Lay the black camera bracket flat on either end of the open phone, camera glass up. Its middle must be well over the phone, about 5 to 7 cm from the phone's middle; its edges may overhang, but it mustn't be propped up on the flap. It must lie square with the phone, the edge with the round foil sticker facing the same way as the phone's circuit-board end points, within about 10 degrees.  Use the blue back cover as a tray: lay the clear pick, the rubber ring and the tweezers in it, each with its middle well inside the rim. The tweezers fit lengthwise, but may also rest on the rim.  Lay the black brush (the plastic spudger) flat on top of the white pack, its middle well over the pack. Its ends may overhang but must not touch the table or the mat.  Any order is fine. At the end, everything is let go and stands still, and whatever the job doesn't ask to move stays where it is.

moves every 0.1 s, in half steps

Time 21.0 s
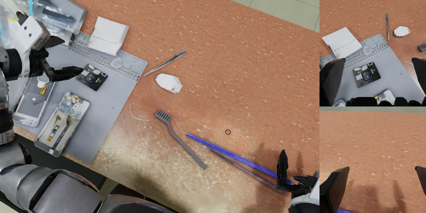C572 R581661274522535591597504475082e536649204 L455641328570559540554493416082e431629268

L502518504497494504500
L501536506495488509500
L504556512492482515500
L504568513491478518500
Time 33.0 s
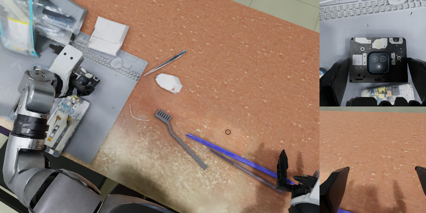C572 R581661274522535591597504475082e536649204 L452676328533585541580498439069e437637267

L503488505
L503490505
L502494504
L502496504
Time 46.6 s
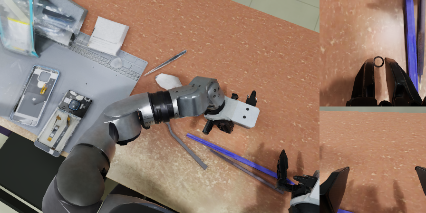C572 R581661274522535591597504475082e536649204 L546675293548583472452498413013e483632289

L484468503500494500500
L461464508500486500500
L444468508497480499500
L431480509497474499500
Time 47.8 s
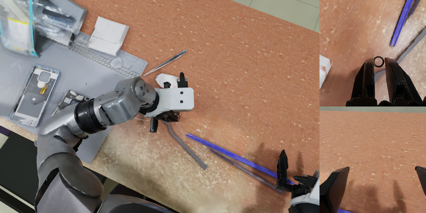C572 R581661274522535591597504475082e536649204 L511668300555583494493498400013e451636283

L423496520500472500500
L423498520502470499500
L423496520502470499500
L424496522502472499500
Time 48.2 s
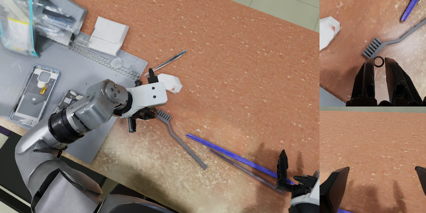C572 R581661274522535591597504475082e536649204 L498668303555583504511497401013e442636275

L420496524503472501500
L419496522503472501500
L419496522503470501500
L419496522502470499500
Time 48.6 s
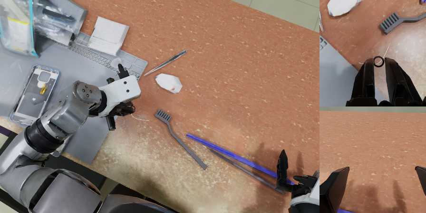C572 R581661274522535591597504475082e536649204 L484668306554583514528498404013e435635267

L418498520502472499500
L417502521500470500500
L414502520501470502500
L413504518499470503500
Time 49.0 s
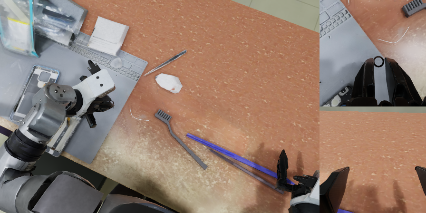C572 R581661274522535591597504475082e536649204 L471667309551583524544498410013e431633260

L412504516499470503500
L410504517499468503500
L410504516499468503500
L407506515497468504500
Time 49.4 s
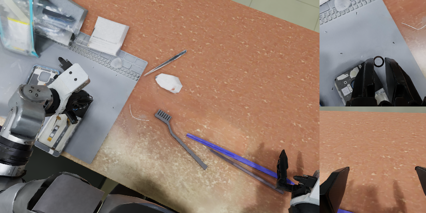C572 R581661274522535591597504475082e536649204 L457667313547582533559499419013e429632256

L406506513497468504500
L405506511497468504500
L405508511497468504500
L404508509496468504500
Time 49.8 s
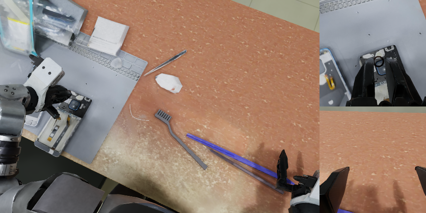C572 R581661274522535591597504475082e536649204 L444667317541581541572498431013e428631254

L403508507496468504500
L403512507496470504500
L408518507496472504500
L431516500496480504500
